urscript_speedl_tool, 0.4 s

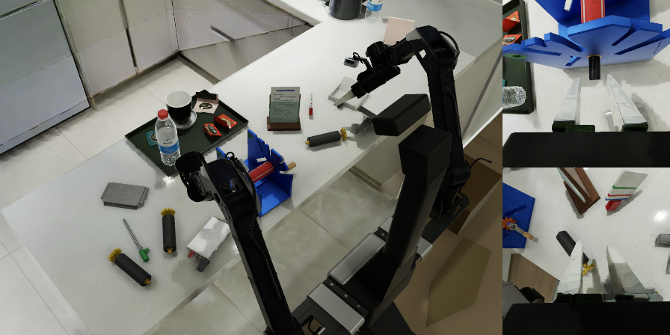R 293 1043 1205, -73 68 -1, 40 44 80, 30. L -67 1046 837, 34 72 60, 61 31 -73, 33. Camera 1148, 0 75 66, 100 0 0

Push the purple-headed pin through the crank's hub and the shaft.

speedl(in_tool([0.013, 0.130, -0.065, -0.40, 0.02, 0.23]), a=5) # right
rq_move(179) # right
speedl(in_tool([0.000, 0.000, 0.000, 0.00, 0.00, 0.00]), a=5) # left
rq_move(166) # left
